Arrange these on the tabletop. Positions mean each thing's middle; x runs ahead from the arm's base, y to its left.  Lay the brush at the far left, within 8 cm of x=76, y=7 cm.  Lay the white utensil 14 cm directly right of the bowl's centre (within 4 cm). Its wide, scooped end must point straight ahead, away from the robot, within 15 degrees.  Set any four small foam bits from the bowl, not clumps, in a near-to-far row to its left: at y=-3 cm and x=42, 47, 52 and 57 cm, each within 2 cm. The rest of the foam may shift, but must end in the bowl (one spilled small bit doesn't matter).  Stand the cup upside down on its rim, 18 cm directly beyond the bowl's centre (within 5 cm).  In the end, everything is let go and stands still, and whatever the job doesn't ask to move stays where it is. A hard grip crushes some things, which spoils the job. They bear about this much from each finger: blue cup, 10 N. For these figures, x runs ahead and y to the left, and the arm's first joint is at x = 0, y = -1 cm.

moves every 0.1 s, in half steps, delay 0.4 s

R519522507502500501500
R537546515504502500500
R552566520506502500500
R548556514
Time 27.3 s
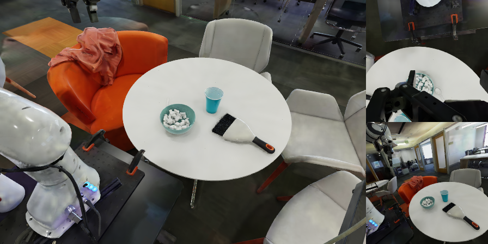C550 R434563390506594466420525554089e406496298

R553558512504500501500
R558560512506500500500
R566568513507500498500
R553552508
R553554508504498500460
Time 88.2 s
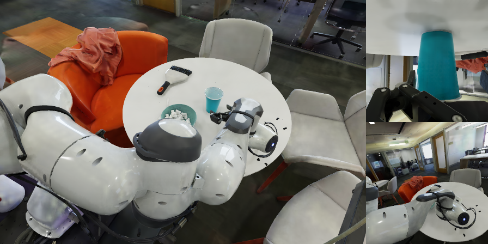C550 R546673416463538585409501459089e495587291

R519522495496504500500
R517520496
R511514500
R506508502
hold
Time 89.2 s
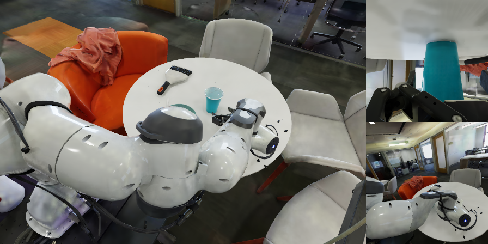C550 R549676415464541584408501461089e496585295

R486506531
R480510546
R478514556e506498539
R480516557e507498542
R484520552
R490518543
R494516538
R495514535
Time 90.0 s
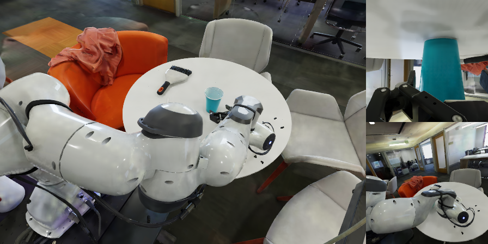C550 R545677422463539584409500460089e497585299

R496514533e504494534
R497516531e504492534
R498516521
R500512517
R499510514
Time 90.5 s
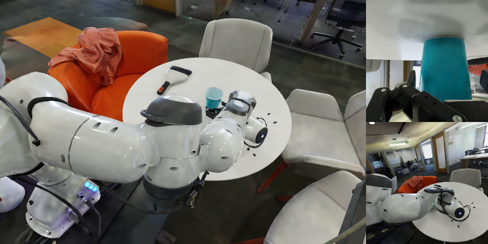C550 R542679429463539584409500459089e498585304

R499510514
R496512516e502488522
R497512514e501486524
R498512510
R500508504
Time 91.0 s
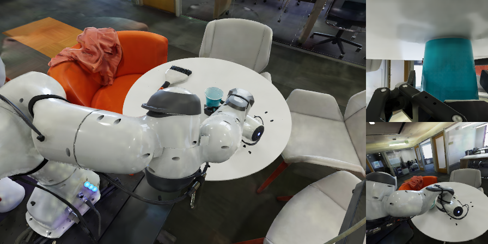C550 R541680433463539584408500460089e498585309

R502508501494502498491
R501508498496502499491
R498508499496502500493
R496506500
R495502502
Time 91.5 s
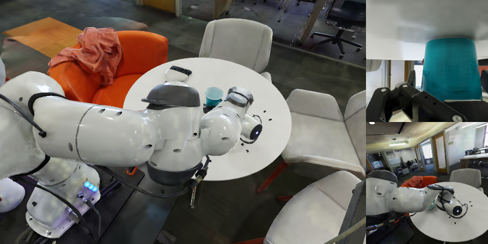C550 R540680434464539584408501460087e498584311

R496500500
R496498500
R496498499
hold
hold
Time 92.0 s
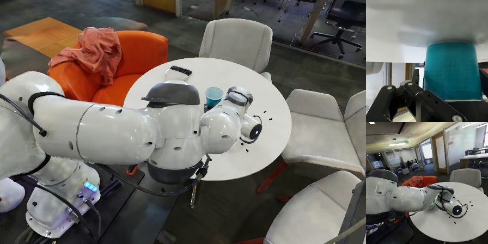C550 R541682435464541584408501461080e498583312

hold
hold
hold
hold
R497490497
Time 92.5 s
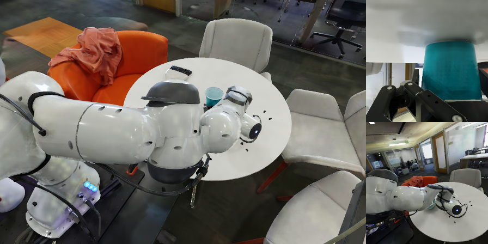C550 R540681435464541584408500461080e498583312

R494480493
R492470493
R494464493
R495450496497496497500
R496440499494494493500
R506442485487490490500
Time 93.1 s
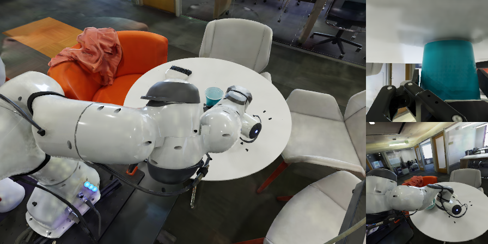C550 R540680434464541584408499461080e498581311

R512448470483486489500e496420509
R516470448479484488500
R516490431477482487500
R511502423477480489500
R509506417477478489500
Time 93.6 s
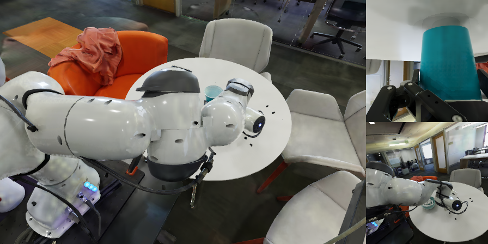C550 R541672432464546581409501459080e498572310

R505508422478480491500
R503506432481482493500
R498504445483482493500
R492504465489486496500
R491504473490486498500
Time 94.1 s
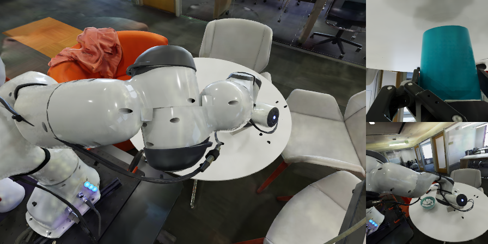C550 R546671418462559572412502452080e498562309

R490504475490486498500
R490504475490488498500
R493504478493488497500
R491504479492488499500
R491504479492488499500
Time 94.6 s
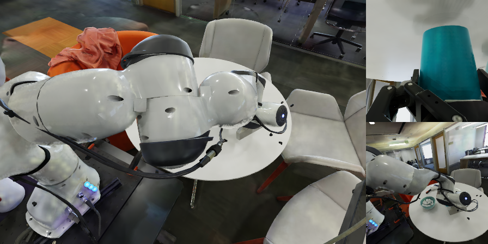C550 R548671410461565566415501448080e497558309

R491504479492488499500
R491504486494490500500
R488502491494490500500
R486502497496490500500
R486502499496490500500
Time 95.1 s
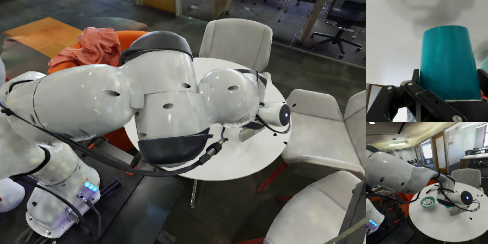C550 R549671406461568562416501446080e496557309

R487504499497492501500
R487504499497492501500
R491504501497494501500
R496502500
hold
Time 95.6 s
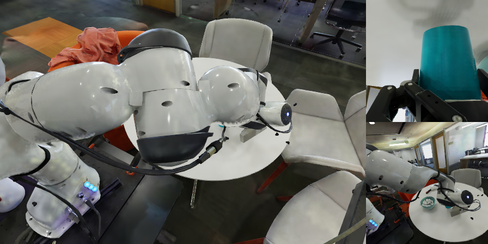C550 R548671405460569561417501445080e496556309

hold
R506500500
R506500500
R506500502
R503502503
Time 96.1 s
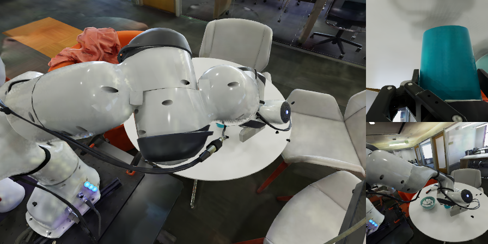C550 R546672405458569559418500443080e496556309

hold
hold
hold
hold
hold
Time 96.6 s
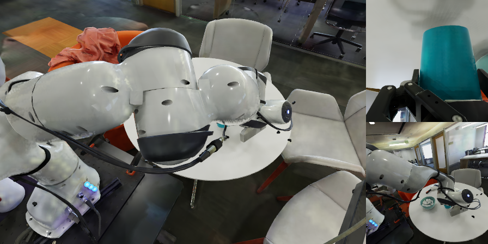C550 R547672405458570559418500443080e496556310

R500512511492500493500
R498524521482500486500
R491532529474500479500
R486532531469500475500
R478524530469500475500
R472516521472500478500
R472510517477502482500
R472508512481502484500
R474508511484502485500
